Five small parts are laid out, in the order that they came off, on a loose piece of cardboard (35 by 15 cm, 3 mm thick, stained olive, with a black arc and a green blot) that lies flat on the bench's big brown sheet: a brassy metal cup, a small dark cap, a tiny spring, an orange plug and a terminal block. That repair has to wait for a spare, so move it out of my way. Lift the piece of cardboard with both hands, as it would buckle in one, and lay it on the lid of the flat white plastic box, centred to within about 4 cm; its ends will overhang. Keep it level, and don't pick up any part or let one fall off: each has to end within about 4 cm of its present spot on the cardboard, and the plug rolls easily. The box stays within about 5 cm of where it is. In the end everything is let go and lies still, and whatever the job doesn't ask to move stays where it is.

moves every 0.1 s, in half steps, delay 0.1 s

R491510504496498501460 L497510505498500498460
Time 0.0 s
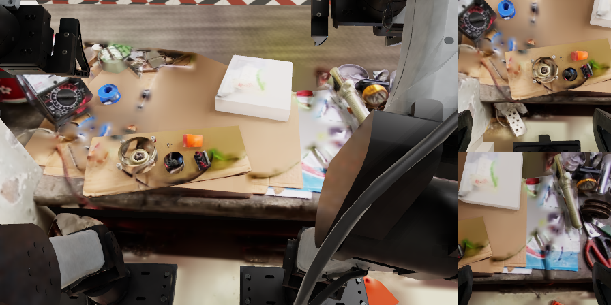C553 R544568354503589546600500494098 L439568340504589546600498495098

R483520508494498501460 L491520508493498497460
R461548519486494503465 L482546520487496495465
R445570530481492506486 L474568532482494494485
R426596545473490508492 L463594545476492491492
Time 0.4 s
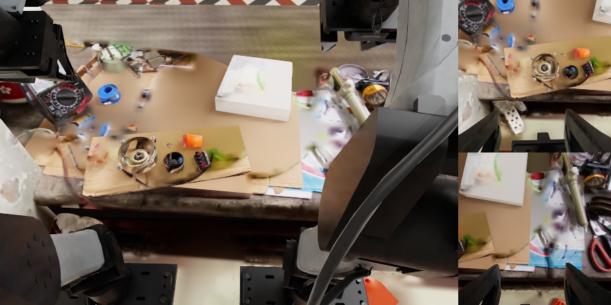C553 R539572355501591541600500498050 L438572341505591542600496497049

R418612555471490508500 L456608554474492491500
R407628561469490509500 L450624560472490492500
R403636562467490509500 L448634562470490492500
R403640562470492511500 L448640560472490492500
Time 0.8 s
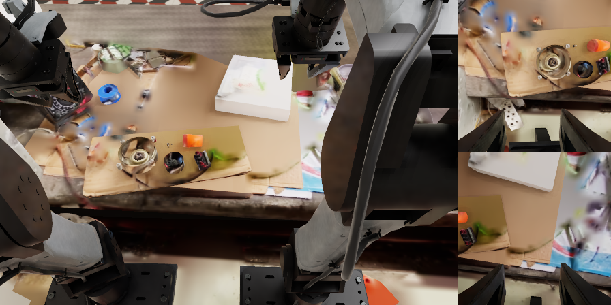C553 R525591362494597522600505507046 L433591348510597524599489502045

R404642559472492510500 L448640560474488493500
R413636552476494511500 L454634553478488494500
R420628546480494512500 L459626546481490496500
R438610536486496511500 L466608534485492497500
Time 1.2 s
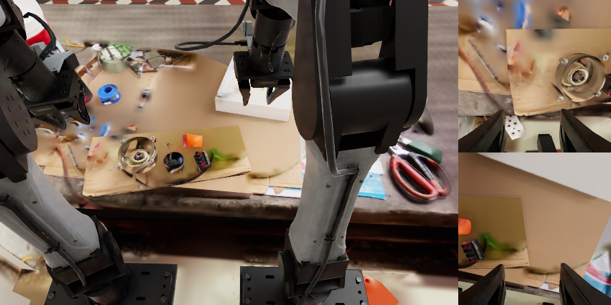C553 R511615370490599503599509512046 L426614357515599508598485509045

R451594527490496510500 L473596524487492499500
R465566516493498508500 L483568514494494499500
R473546510495498507500 L489548506496494499500
R482526504 L494526499
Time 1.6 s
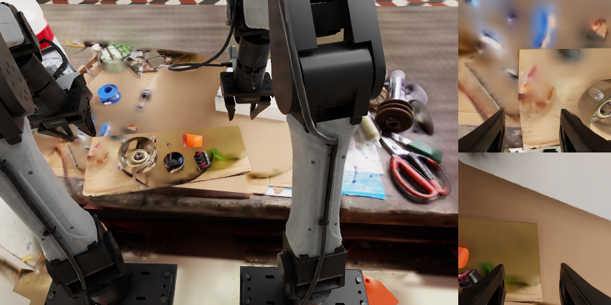C553 R505630374487599497598513514046 L422629361516599503598484512045

R487514499 L495516495496496499500
R490510494 L498512490494496499500
R492510491494500501500 L499510488493496497500
R494510489494500501500 L501510485493496497500
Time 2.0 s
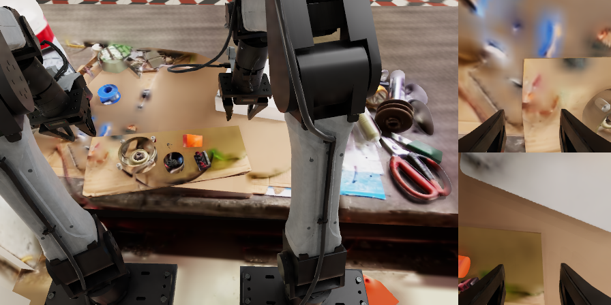C553 R504631375486599498598514514046 L421630363514599505598485512045

R494510489494500501500 L503510485493496497500
R494510489494500501500 L503510487493498497500
R496506493 L502506491493498497500
R497504495 L501502494
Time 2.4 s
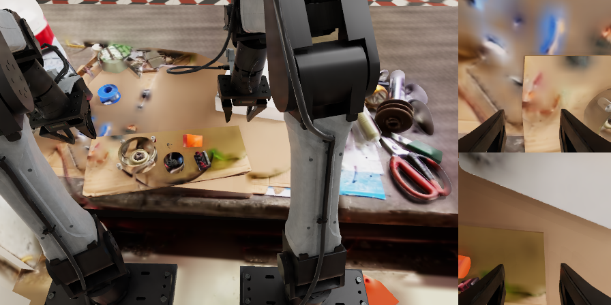C553 R503632375486599497598515514046 L421631362515599503598485513045

L501498496
L500494498
L500494500
L498494502
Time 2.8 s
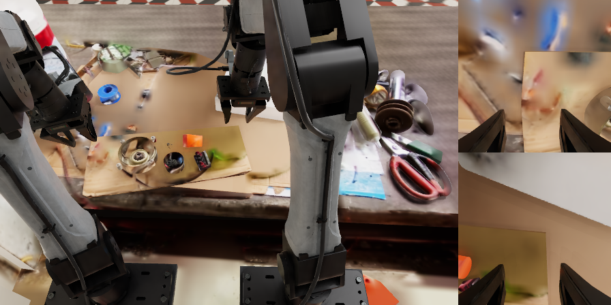C553 R503632374485599496598515513046 L422632360516599501598484514045

L499494504
L497496505
L499496504
hold
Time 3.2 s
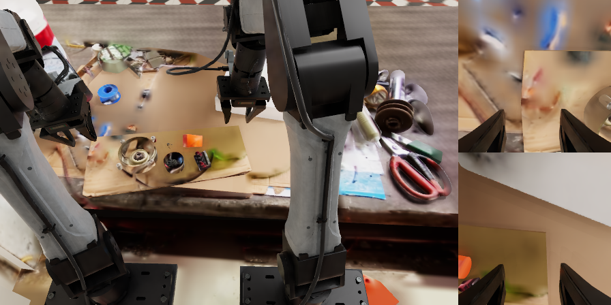C553 R503632374485599496598515513046 L422632360516599501598484514045

hold
R501508496500496500500 L500506498502500502500
R500518490500494500500 L503518493504500501500
R500534492 L503534493
R498540498502494500500 L505548493
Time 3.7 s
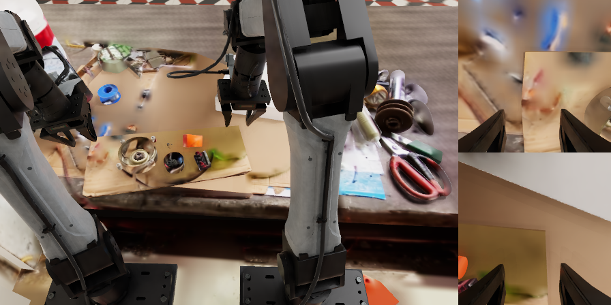C553 R503635373486599495598515513046 L422633360516599501598484514045

R495540507504494501500 L500546502
R496540511504496501500 L499546506
R496534511506496501500 L501546506
R494528510506496501500 L507544503
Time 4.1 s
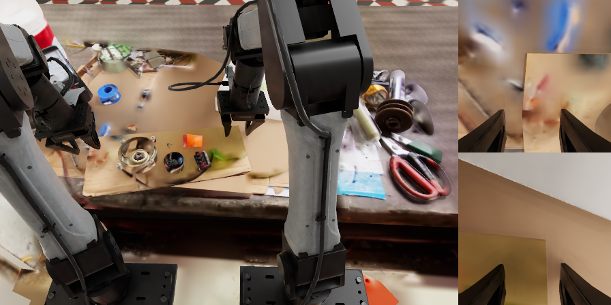C553 R503641372486599494598515514046 L422638360516599502598484514045

R489522504 L513534501
R484520503 L519528502
R472516502503496503500 L529522502502500498500
R461512500502496508500 L541518499501502494500
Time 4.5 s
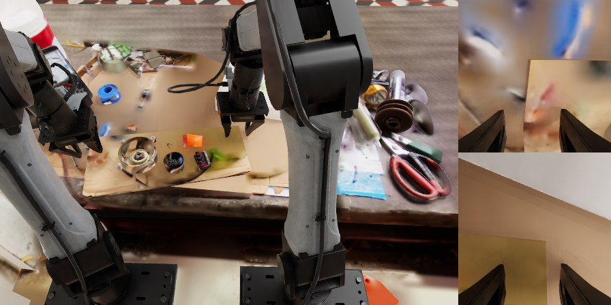C553 R503641372487599495598513515046 L422641360515599502598485515045

R447506499501494516500 L555516498501504485500
R438498495499492523500 L567512496501506477500
R453504492496494519500 L561512491499504476500
R467506489495496515500 L557510488499504476500
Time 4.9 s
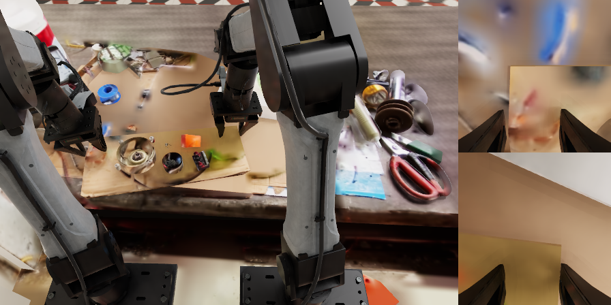C553 R499641372485599496597515517046 L424641361515599503598485515045

R481504486494498511500 L552506483495504478500
R488504480492500510500 L553504478494504481500
R498504472492500510500 L555504472494506483500
R507504466490502508500 L565504468492506481500
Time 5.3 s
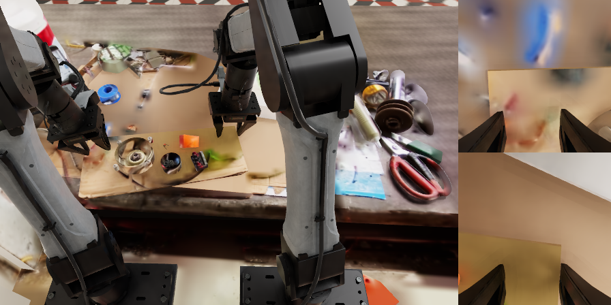C553 R498641372484599496597516517046 L426641361518598504597482514045

R521504457489504506500 L577502461491508479500
R534508448487504505500 L589502456491510477500
R542510440489506504500 L599502454491510477500
R548508437489506504500 L601498454493510477500
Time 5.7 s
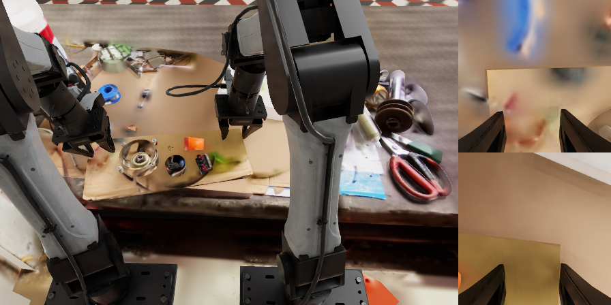C553 R502641369483598497597517514045 L430641359517599502598483512045

R555512431489506504500 L603498457495512478500
R562510417490508508500 L613498455495512477500
R561504423487506507500 L614496459497512476500
R562500427489504504500 L610498460497510478500
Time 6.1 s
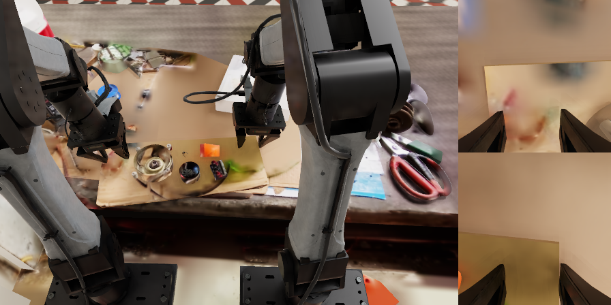C553 R511641362483598498598518508045 L439641355517599500598484507045

R561504423489504504500 L608500462499510478500
R563506421489504504500 L609500464501510477500
R565500410490504508500 L613498465501512475500
R558502418487504507500 L610498468501512475500
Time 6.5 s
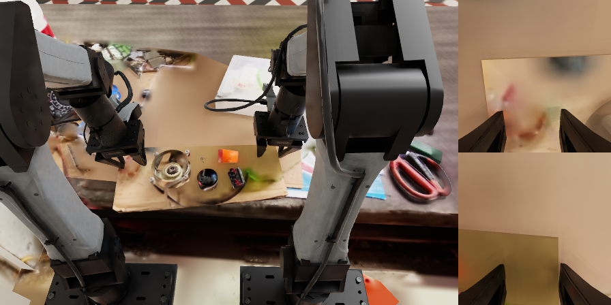C553 R522641355483598499598517502045 L449641351516599499599484501045

R548506428489502506500 L598498471501508477500
R539502432489500506500 L588494473502506479500
R524500442489498506500 L573492478500504480500
R515504446487498507500 L568492481500504480500
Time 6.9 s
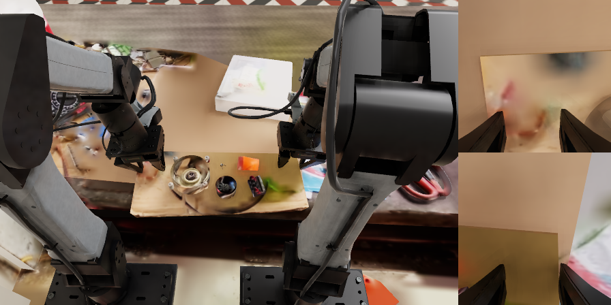C553 R532641348482598500598518497045 L459641348517599498598483496045

R511506448489498506500 L562496485502504479500
R509510449489498506500 L562498483502506479500
R502506453487498507500 L558498485502506479500
R502500454487498507500 L556498486502506479500
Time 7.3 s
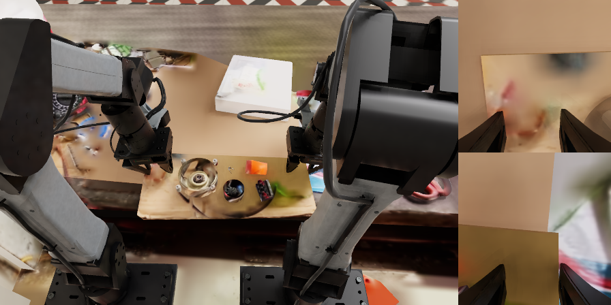C553 R535641346482598501598518497045 L463641347517599498598483496045

R504498452488498509500 L556498486502506479500
R504496452488498509500 L558498483501508477500
R499496457487498507500 L552496485501506477500
R497494460489498506500 L550500485499506478500
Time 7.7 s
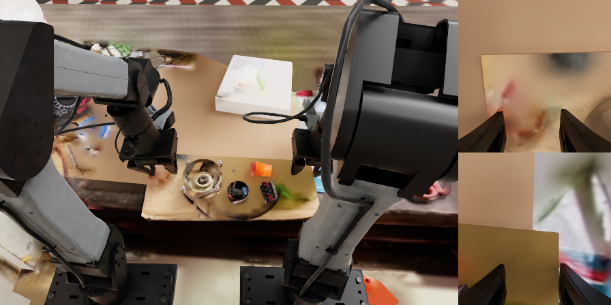C553 R538641344482598500598518496045 L465641346517599498598483495045

R497494460489498506500 L550500485500506480500
R494494462489498506500 L550498485500506480500
R491498467491498506500 L546500486500506480500
R489498470491498508500 L542500487500504480500
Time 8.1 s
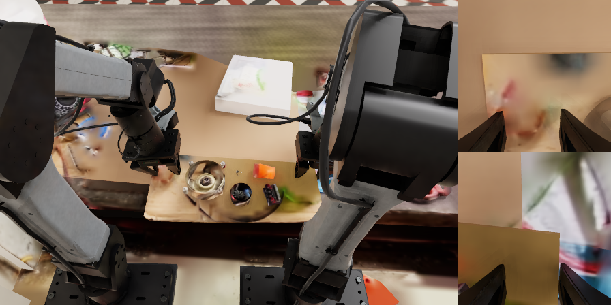C553 R539641342482598499598518495045 L467641346517598498598483494045

R488498472491498508500 L540500487500504480500
R488496472491498508500 L540500487500504480500
R486496472491498508500 L540498487500506480500
R500500500500500500500 L500500500500500500500
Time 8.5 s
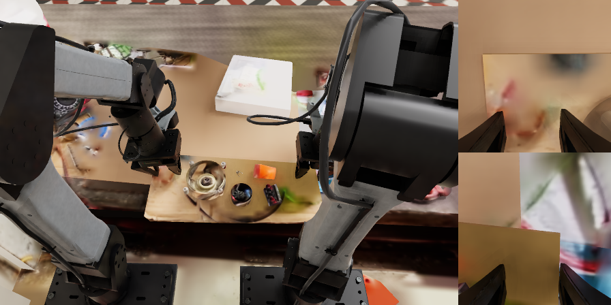C553 R539641342482598499598518495045 L467641346517598499598483495045

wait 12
R498500502502498498500 L502500502500498502500
R497498503503496497500 L500502502501494504500
R486498501502496502500 L511500502500496500500
R475496497502496508500 L521498502501498494500
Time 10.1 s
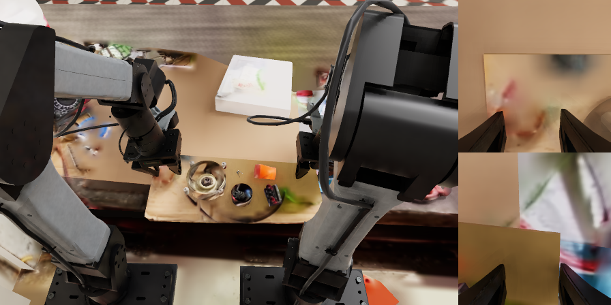C553 R540641342483599499598517496045 L467641346517599499598483496045

R476496495500496510500 L520498500501500494500
R476496491498498511500 L520498496500502492500
R476496485498498511500 L519500492498504492500
R475496481496500511500 L520500488498504492500
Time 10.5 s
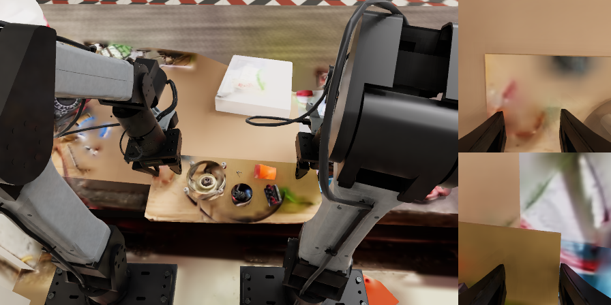C553 R539641342484599499599516496045 L467641346517599499599483498045

R476496473494500511500 L521500483496506493500
R476496466492500512500 L520502479496506493500
R476496464492500512500 L520500477496506493500
R476496462490502512500 L519500475496506491500
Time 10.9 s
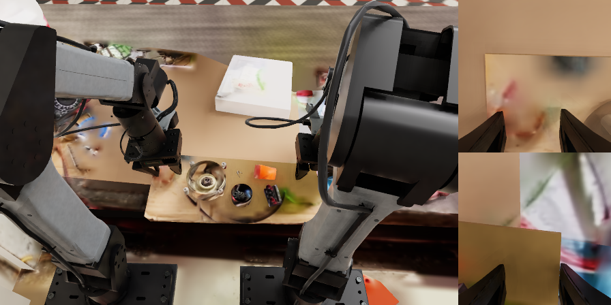C553 R539641341484599500599516496045 L467641346516599499599484497045

R475494460490502512500 L520498471496506491500
R475498460490502512500 L520498469494506491500
R477498460490502512500 L520498469496506491500
R476498462490502512500 L520498469496506491500
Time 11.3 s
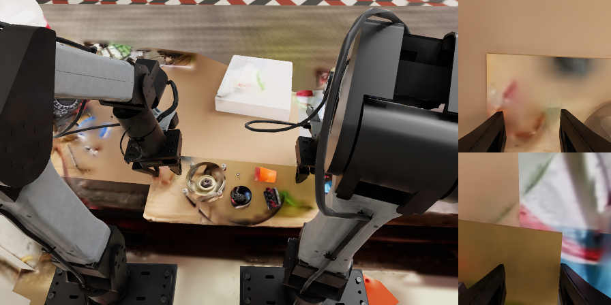C553 R539641339484599500599515496045 L467641345516599499599484497045

R476494466490502512500 L520498469496506491500
R477496468490502512500 L520498471496506491500
R478494472491502514500 L521498475496506491500
R478496472491500514500 L521502475496506491500
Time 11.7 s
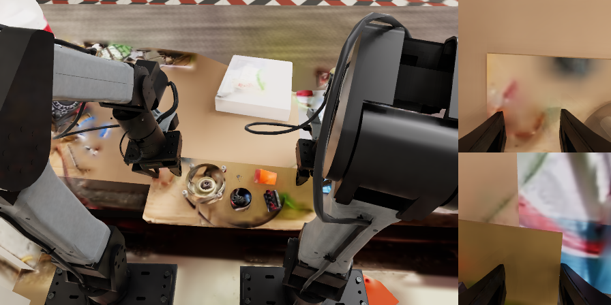C553 R539641338485599499599515495045 L467641345516599499599484497045

R478494474491500514500 L521502475496506491500
R477494476492500512500 L519502475496506491500
R500500500500500500500 L500500500500500500500
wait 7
R500496500500500502500 L500496500502500498500
R502494500501500504500 L498494498501500496500
R507486494503500512500 L493486495502500489500
R510478492504500518500 L490478492502500483500
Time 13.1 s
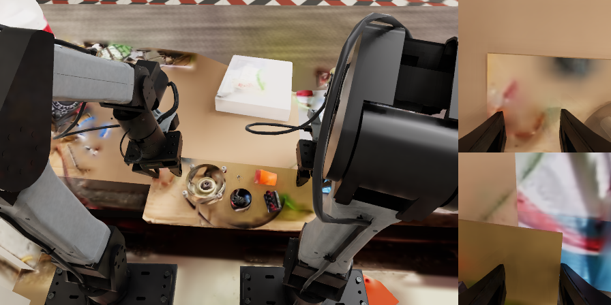C553 R539641337484599499599516495045 L467641345516599499599484497045

R513470483507500525506 L481470479505502474505
R520464479511498524506 L472468467506502472505
R527464474516496527507 L463474442506504470507
R529464465520494526500 L463484424503508467500
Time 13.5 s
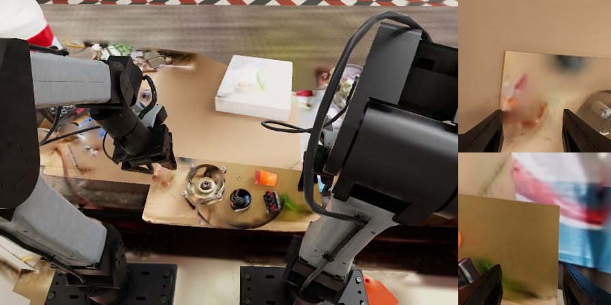C553 R540638332468595499594532490051 L464636345529595505596471500050

R528472457520492528506 L467492413503510465506
R524478450520490528500 L472496410504512462500
R519488447518488529505 L481502412507514464505
R513498444517486529500 L490504416507514464500
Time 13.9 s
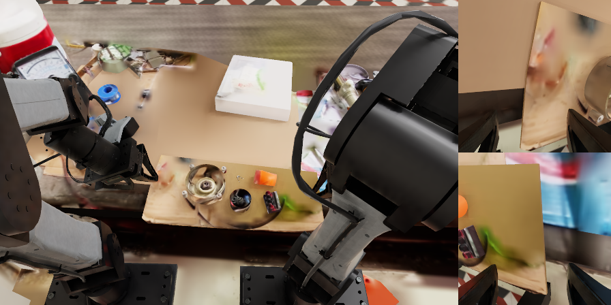C553 R544635325453588509587548490058 L456635335545589509589454503057

R506504452514486526500 L501504428507516468500
R504504460513486522500 L507506439506516470500
R500502471511486514500 L514506450505516476500
R500500480508488510500 L518504459504514481500
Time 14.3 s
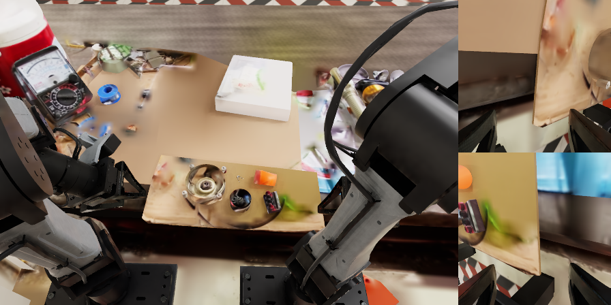C553 R546636318440579513579561494060 L452636328557581512582442500059

R501498487505490505500 L520500467501512487500
R502498489502492502500 L519498473498508490500
R504498491 L519498473496506493500
R505498493 L517500474494504493500
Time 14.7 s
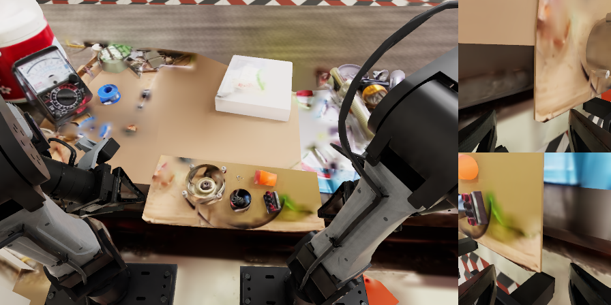C553 R545636317437577514577564499060 L452637326560579512580440494059

R505498493 L517500474492504493500
R505498493 L514498479494502493500
R505498495 L509498486
R505500495 L505498493
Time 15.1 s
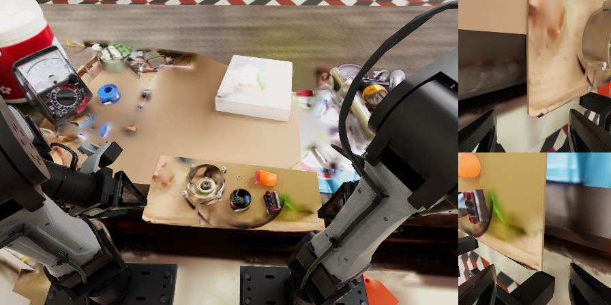C553 R545636316437576514577564500060 L454637324563577510578438494059

R505500497
R506500499
R506500501
hold
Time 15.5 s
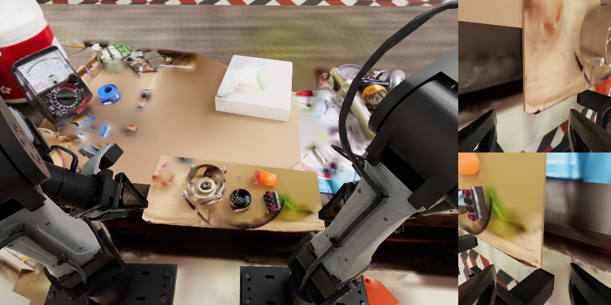C553 R545636316437577513577564500060 L454636323564577509577437494059

hold
hold
hold
R498510500498502502495 L498508502500500502495
R496518501498504502495 L497516505501498504495
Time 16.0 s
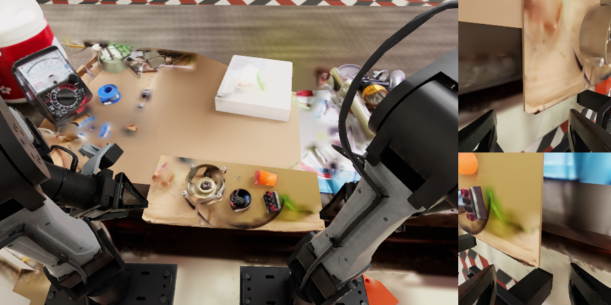C553 R546636316437577512578563500059 L454636323564577509577437494058

R492528502498504502494 L503526503501498504494
R488534503500504500494 L507536505500498502494
R477536505502506498494 L516536507500498502494
R471532508502506498494 L521532512500498502494
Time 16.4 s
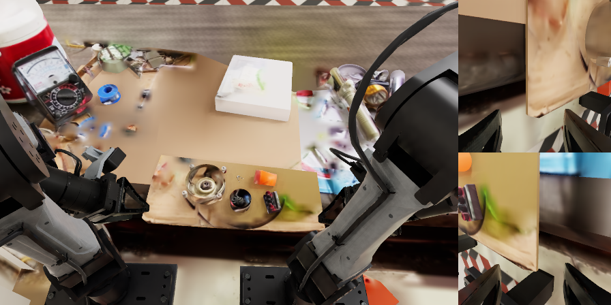C553 R544639315436576512576565499051 L456639322564577509577437495050

R468524513503506497494 L523522513503496503494
R471514518505504495494 L522514516503494503494
R479508519507506494494 L516508517503492503494
R485504517507506494494 L510504518503494503494
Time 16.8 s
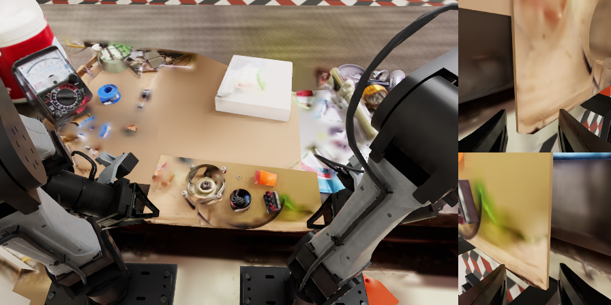C553 R539642315435576510576565498042 L460642321564577507577436494041

R491504514505506497494 L503504516503494503494
R493504514506504499494 L501504512502494502494
R496502511506504499494 L498504511502496502494
R496502511506504499494 L498504509502496502494
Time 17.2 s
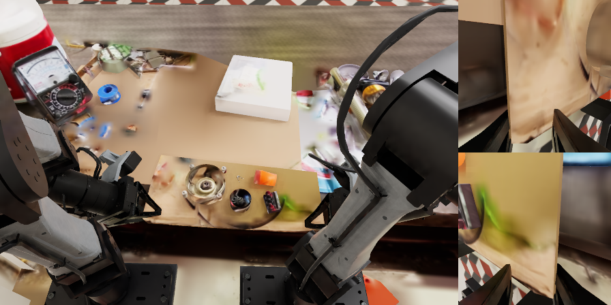C553 R538642315436576511577564497034 L461642323563577508577437495033

R496502509504504499494 L498504509502498502494
R493500508504504499494 L499504506502498502494
R493498508504502501494 L501504504500498502494
R491498506502502502494 L502502500500498500494
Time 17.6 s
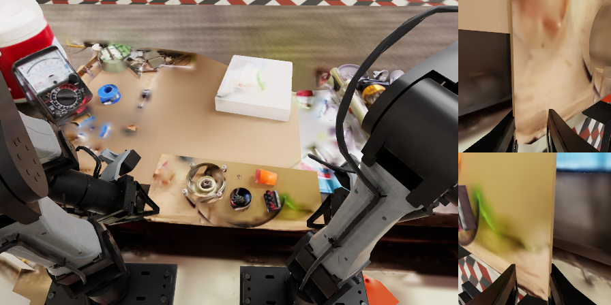C553 R539643316438578513578563497026 L461643324562577510578438495025

R491496504501502504494 L502500498500500500494
R490496502501502504495 L503498497500500498494
R492496500501500504495 L503498495498500498495
R492496500501500504507 L505498495498500498495
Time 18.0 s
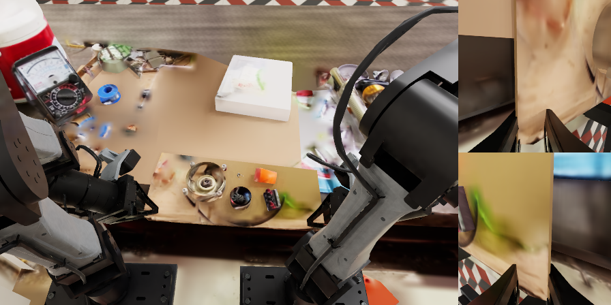C553 R539643317439578513578562497025 L461643324562578511579439495022

R483490498500500508500 L510494492497500495507
R476484495499500513500 L514490489496502491500
R472478492497500515500 L517484486494502489500
R467470491496500517500 L521478483491502488500
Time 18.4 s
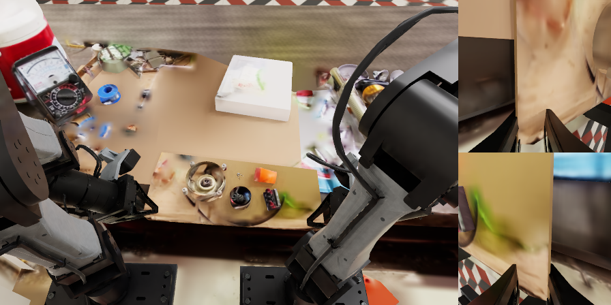C553 R539643317439578514578562497025 L461643324561578512579439495022

R465464489496500517500 L523472483491502488500
R463460490494500520500 L525466482491502486500
R465462489492500520500 L524468480489502486500
R465466487492500520500 L524472478486500485500
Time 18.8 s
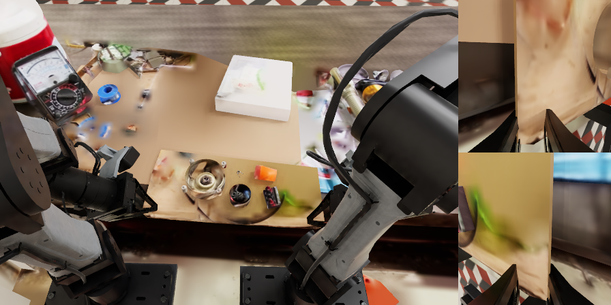C553 R539641317439578514579562497025 L460641325561578512579439494022

R465470487492500520500 L526478478486500485500
R465472487492500520500 L526480478486500485500
R466474487492500520500 L526480478489500486500
R466476487492500520500 L524482478489502486500
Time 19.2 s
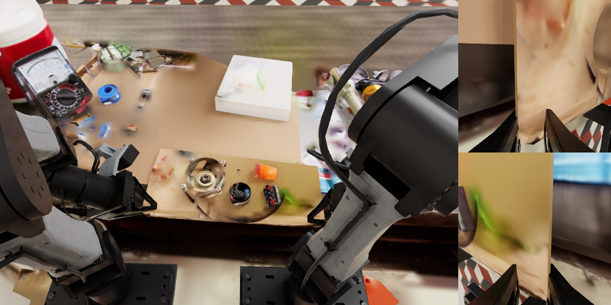C553 R539640317439578514579562497025 L460640325561578512579439494022

R466476487492500520500 L524482477488502484500
R464476485492500520500 L524484477486502485500
R464476485492500520500 L526484476486502485500
R464476485492500520500 L524484477486502485500
R466470487492500520500 L524476478486500485500
R466462487492500520500 L524470478486500485500
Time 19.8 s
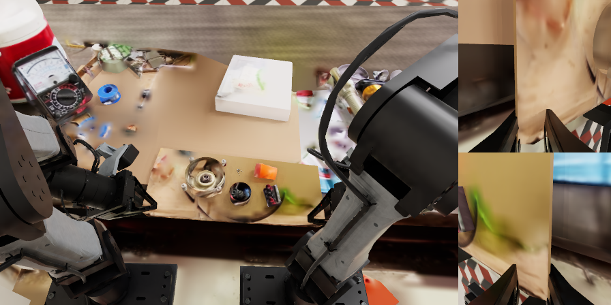C553 R539640317439578514579562497025 L460640325561578512579439494022

R467450489494500520500 L524458480486500485500
R467442491494500520500 L525448482489502486500
R472434502494498518500 L527440494489502486500
R474432514494498518500 L528438504489502486500
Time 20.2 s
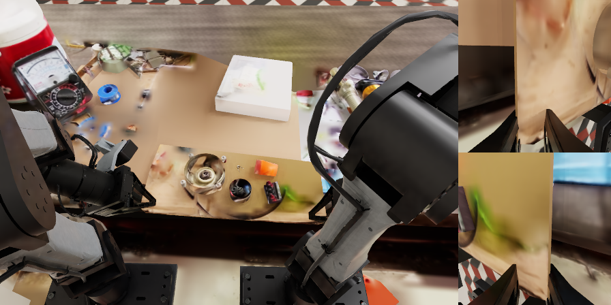C553 R539636318439578514578562497025 L460636326561578512579439494022

R480432533494498518500 L532438526491502486500
R484436548495498515500 L534442542493502487500
R491446573497498515500 L539450569495502487500
R495458589495498515500 L543460587493502487500
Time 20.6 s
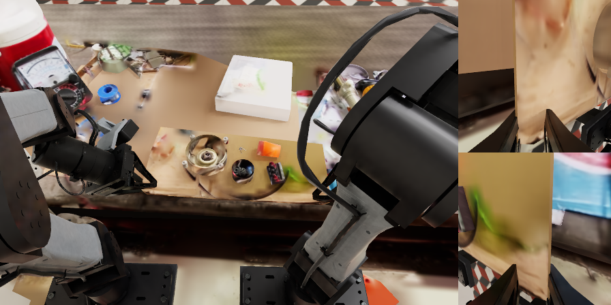C553 R540628325439578514579562497025 L462629333561579512579440493022

R499474611495498515500 L548472610495502487500
R500480625497500513500 L552478628499502488500
R501486639501500512500 L556482645503502487500
R501488647503500512500 L558482655508504488500
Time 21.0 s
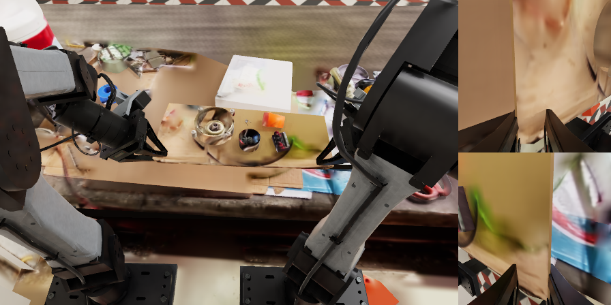C553 R544626343439579511579561497025 L466627350561579508579439495022

R499490649503500512500 L562480654508504488500
R498490650503498512500 L563480652508504488500
R495490636503498512500 L564480638508504488500
R490490625500496510500 L564480625506506489500
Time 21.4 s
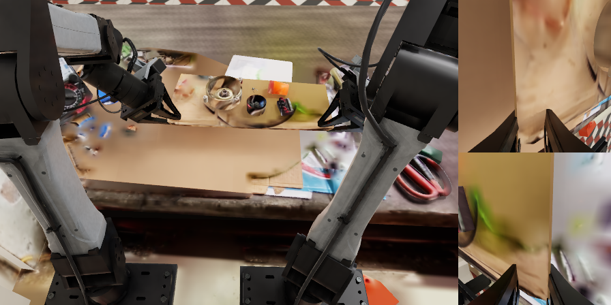C553 R549626367439578513579562498025 L471627374561579509579440494022

R485496601498496511500 L561484603504506489500
R480500588498496511500 L560488587503506487500
R475508563496496511500 L554496562501506487500
R471514547496496511500 L553502546502506489500
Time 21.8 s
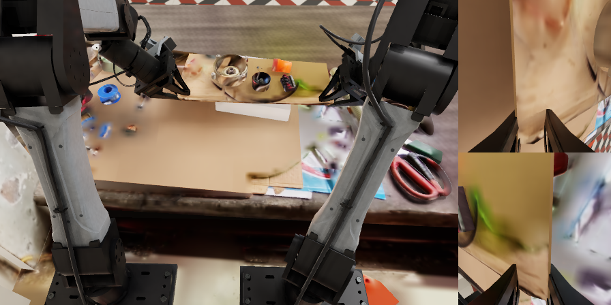C553 R552626384439578514579561499025 L474627390561579511579439493022

R468520531496496511500 L549506530502506489500
R466522524498496511500 L548510522504506489500
R465524518498496511500 L547510519504506489500
R465524518500496508500 L547512517506506489500
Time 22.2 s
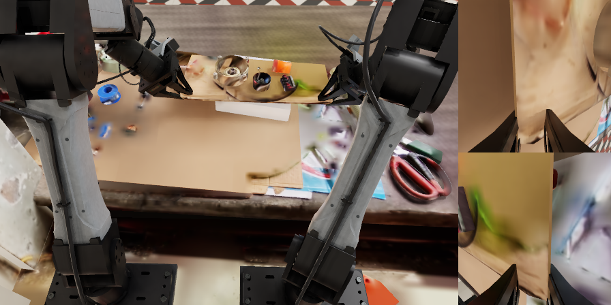C553 R553630387439578513578562497025 L475630393561579509579440494022

R465524518502494508500 L547512517506506489500
R465524516502494508500 L546512515506508489500
R464526514500494508500 L545512511504508489500
R464526514500494508500 L545512511504508489500
